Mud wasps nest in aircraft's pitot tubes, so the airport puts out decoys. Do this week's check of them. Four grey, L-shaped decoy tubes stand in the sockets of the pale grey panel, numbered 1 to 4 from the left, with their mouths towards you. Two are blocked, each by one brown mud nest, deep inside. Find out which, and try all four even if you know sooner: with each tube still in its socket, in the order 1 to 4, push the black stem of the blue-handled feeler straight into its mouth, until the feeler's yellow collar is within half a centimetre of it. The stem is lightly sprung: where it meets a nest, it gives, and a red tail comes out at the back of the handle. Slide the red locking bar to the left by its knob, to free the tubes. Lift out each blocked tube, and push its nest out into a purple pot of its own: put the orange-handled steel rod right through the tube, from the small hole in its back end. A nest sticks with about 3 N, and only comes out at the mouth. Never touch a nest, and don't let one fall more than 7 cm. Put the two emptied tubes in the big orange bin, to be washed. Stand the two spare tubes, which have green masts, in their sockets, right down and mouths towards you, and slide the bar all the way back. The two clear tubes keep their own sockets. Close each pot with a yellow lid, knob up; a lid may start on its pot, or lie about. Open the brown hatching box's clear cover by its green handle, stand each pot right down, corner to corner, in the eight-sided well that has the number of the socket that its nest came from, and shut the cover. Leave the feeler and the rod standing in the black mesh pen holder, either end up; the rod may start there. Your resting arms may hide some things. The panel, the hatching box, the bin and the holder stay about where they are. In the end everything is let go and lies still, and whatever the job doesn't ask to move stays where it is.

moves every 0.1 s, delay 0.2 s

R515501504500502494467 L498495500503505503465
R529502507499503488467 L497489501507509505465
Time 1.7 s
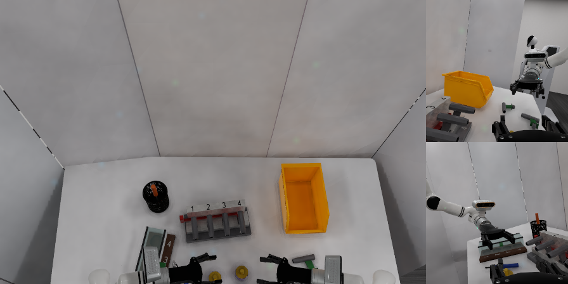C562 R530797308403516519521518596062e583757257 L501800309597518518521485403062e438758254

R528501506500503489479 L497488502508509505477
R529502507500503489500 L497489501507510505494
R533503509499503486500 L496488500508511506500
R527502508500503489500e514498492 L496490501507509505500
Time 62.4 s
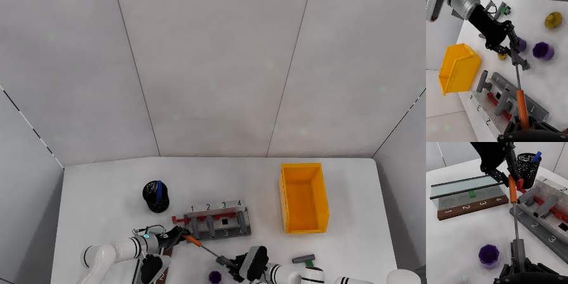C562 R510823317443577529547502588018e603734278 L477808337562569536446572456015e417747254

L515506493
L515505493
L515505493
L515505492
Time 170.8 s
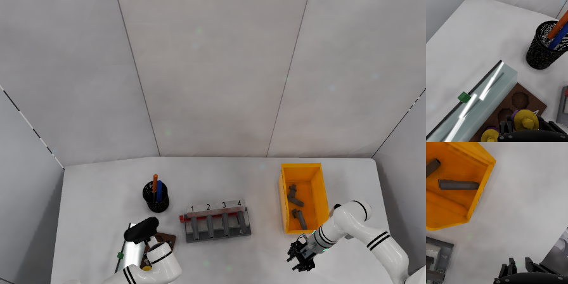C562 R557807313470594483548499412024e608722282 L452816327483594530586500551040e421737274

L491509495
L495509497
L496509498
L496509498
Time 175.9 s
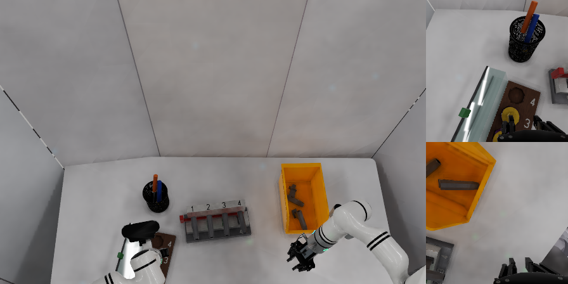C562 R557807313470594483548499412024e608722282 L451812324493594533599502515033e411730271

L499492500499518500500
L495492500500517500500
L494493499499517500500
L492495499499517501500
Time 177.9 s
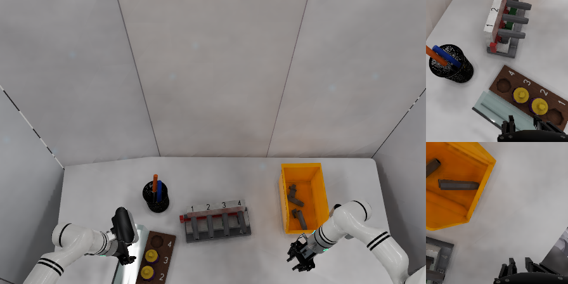C562 R557807313470594483548499412024e608722282 L433805323523597512533503406033e398711265

L490502499499518500500
L491502499499516500500
L493502498498513500500
L496501499499511500500
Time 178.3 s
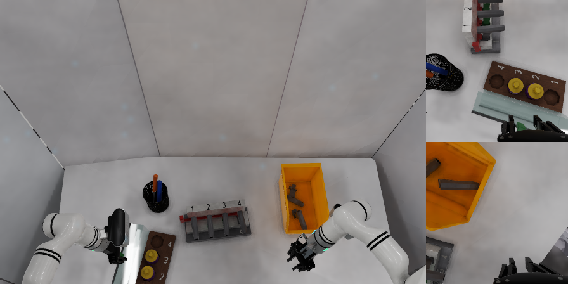C562 R557807313470594483548499412024e608722282 L428806323524597504507502400033e401712269

L499501500499505500500
L498501499499505500500
L496501499499508500500
L495501498499508500500
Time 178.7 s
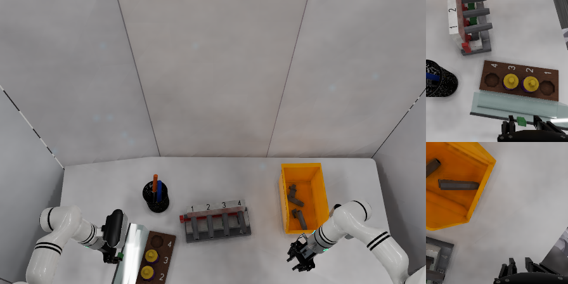C562 R557807313470594483548499412024e608722282 L425807323524597499494501400033e404713272

L496501499499509500500
L498501499499506500500
hold
hold
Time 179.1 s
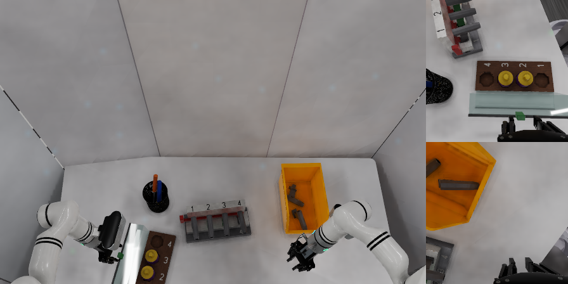C562 R557807313470594483548499412024e608722282 L423807322523597496482500402033e406713275

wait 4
L500508499
L501517499
L502519499
L502517498
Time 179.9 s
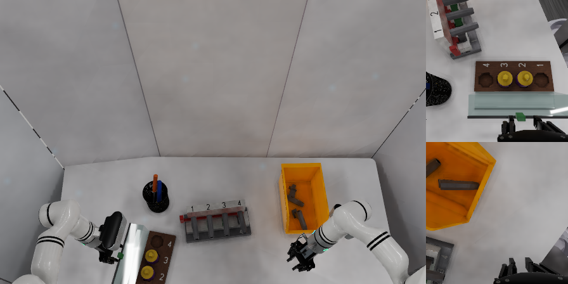C562 R557807313470594483548499412024e608722282 L423809322523597495481500402033e407714276

L501513499
L501510499
L501505500500500500481
L500502500500500500481
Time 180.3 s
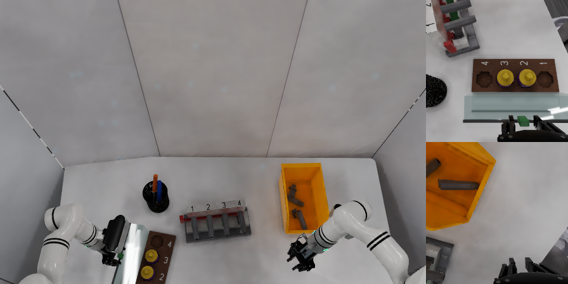C562 R557807313470594483548499412024e608722282 L424815322523597495481500402033e409717276

L499501500501499500488
hold
hold
hold
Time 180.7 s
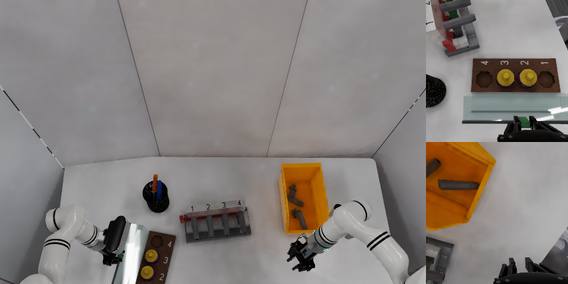C562 R557807313470594483548499412024e608722282 L424816322523597495481500402016e409718276

L504497499501500507500
L509493499503500515500
L512492498504502518500
L512492498504502518500
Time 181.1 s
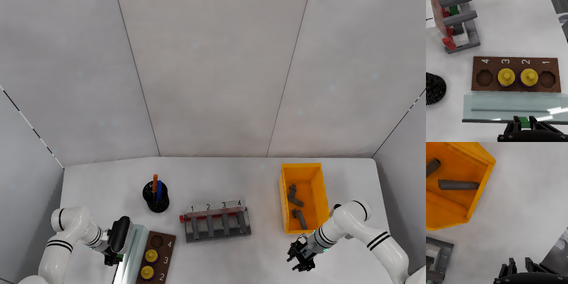C562 R557807313470594483548499412024e608722282 L425815322516599497483499401016e408717275

L513493498504503519500
L514493498503503519500
L517494498503503518500
L519495498503503518500
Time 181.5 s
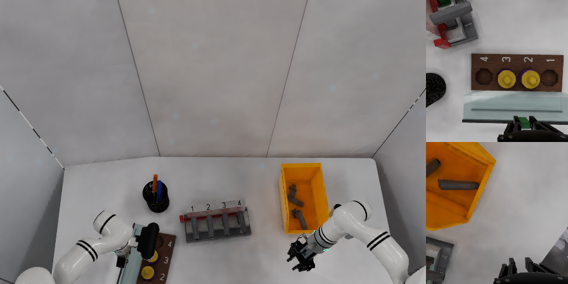C562 R557807313470594483548499412024e608722282 L430813321489599502484500401016e410713279

L524497497503503518500
L529499496503503517500
L533504496502503511500
L534509495501502506500
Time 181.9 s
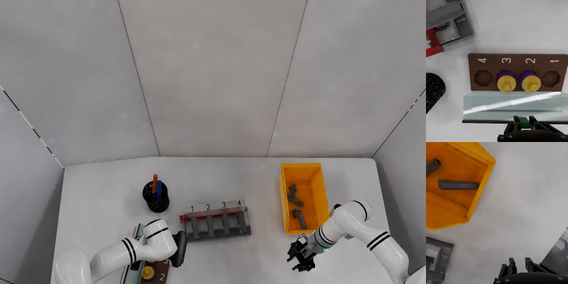C562 R557807313470594483548499412024e608722282 L436811319462592507483500401016e424715289

L532514495500501503500
L530517495
L524517496
L519516497
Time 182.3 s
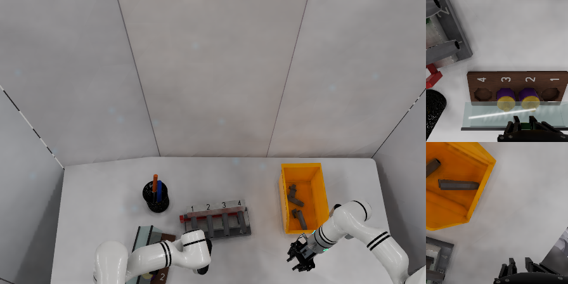C562 R557807313470594483548499412024e608722282 L448815317454588508482500402016e441721293

L514515497
L512514498
L507508498
L503502499
